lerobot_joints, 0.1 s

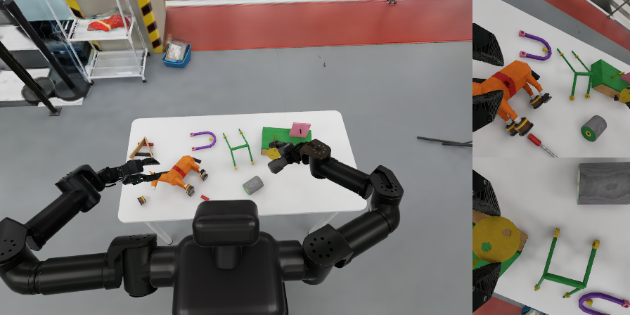R joints -80 -64 100 -105 11 9 35, 540 -217 130, 46 31 -83, 67 49 55, 61. L joints -35 99 -52 -121 38 1 -30, 423 294 230, 45 -57 -69, -89 -26 -37, 33. Camera -96 -15 1280, 47 -2 -88, -3 -100 0
{"right_j1.pos": -79.6, "right_j2.pos": -63.8, "right_j3.pos": 100.0, "right_j4.pos": -104.5, "right_j5.pos": 10.8, "right_j6.pos": 8.6, "right_j7.pos": 34.9, "right_grip.pos": 65, "left_j1.pos": -34.6, "left_j2.pos": 99.2, "left_j3.pos": -52.3, "left_j4.pos": -120.5, "left_j5.pos": 38.4, "left_j6.pos": 1.3, "left_j7.pos": -29.8, "left_grip.pos": 35}

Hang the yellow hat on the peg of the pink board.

{"right_j1.pos": -80.7, "right_j2.pos": -65.4, "right_j3.pos": 101.2, "right_j4.pos": -100.1, "right_j5.pos": 16.8, "right_j6.pos": 1.8, "right_j7.pos": 32.0, "right_grip.pos": 21, "left_j1.pos": -34.6, "left_j2.pos": 99.2, "left_j3.pos": -52.3, "left_j4.pos": -120.5, "left_j5.pos": 38.4, "left_j6.pos": 1.3, "left_j7.pos": -29.8, "left_grip.pos": 36}
